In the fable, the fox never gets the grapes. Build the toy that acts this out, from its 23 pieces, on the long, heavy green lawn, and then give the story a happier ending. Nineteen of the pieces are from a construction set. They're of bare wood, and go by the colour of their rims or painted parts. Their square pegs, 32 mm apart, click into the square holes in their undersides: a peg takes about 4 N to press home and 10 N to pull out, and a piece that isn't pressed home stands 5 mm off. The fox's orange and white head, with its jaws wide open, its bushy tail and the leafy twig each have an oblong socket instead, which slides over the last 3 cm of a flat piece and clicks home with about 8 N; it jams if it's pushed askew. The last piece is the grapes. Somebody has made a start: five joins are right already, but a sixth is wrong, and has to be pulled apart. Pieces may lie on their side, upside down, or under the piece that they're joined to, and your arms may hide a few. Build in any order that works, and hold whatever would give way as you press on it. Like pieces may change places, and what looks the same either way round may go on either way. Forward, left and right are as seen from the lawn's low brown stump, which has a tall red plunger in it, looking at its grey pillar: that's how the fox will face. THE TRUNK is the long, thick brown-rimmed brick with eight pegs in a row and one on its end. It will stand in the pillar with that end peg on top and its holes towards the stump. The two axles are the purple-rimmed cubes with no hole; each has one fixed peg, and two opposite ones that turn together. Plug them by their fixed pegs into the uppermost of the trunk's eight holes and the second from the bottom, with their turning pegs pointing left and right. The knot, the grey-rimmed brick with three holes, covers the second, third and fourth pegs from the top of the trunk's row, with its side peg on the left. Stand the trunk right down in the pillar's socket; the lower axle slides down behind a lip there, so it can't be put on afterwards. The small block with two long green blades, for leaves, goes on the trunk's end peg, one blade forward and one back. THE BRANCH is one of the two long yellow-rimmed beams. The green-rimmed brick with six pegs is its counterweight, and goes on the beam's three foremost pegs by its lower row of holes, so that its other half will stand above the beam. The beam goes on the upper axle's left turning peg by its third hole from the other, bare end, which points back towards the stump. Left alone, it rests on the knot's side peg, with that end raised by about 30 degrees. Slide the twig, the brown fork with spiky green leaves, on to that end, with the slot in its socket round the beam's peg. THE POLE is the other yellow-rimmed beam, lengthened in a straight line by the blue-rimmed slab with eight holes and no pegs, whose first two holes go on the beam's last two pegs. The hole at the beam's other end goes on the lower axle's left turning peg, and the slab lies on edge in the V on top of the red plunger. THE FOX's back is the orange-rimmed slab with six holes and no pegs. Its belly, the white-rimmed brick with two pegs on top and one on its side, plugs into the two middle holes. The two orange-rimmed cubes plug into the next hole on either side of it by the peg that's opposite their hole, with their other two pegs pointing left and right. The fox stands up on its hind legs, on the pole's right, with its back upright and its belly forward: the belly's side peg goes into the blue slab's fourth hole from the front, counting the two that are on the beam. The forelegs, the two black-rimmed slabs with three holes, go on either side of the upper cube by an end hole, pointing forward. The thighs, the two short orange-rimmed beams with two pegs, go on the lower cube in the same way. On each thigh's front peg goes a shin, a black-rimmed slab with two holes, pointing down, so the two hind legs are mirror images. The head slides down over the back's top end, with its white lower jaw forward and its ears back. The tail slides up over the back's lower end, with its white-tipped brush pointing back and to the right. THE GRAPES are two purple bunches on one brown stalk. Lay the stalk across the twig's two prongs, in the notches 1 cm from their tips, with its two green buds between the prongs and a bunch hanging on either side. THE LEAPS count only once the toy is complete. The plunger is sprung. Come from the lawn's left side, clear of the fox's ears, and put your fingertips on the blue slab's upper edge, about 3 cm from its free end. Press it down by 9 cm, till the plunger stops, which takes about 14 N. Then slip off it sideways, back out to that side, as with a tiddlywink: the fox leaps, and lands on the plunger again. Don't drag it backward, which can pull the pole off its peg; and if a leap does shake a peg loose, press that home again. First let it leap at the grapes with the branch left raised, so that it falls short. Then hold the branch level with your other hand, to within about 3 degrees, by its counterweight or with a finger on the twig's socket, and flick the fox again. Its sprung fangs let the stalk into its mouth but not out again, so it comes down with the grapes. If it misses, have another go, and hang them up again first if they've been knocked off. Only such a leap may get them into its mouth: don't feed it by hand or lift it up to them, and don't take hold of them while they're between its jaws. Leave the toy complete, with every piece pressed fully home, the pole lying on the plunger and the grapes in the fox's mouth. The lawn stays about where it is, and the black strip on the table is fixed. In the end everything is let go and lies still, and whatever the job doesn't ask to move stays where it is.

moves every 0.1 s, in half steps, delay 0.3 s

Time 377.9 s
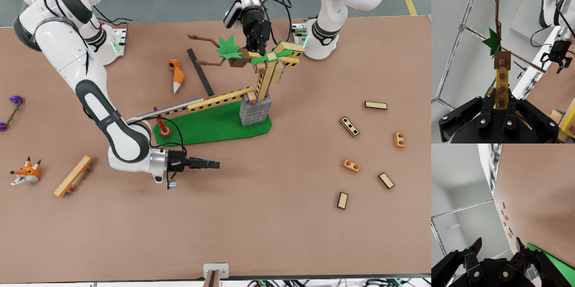C570 R501721310597526497476593530083e385639397 L532665381506492401455589490031e615595484

R407514438475520514500
R423508450479516512500
R419506452479514512500
R413506450478514513500
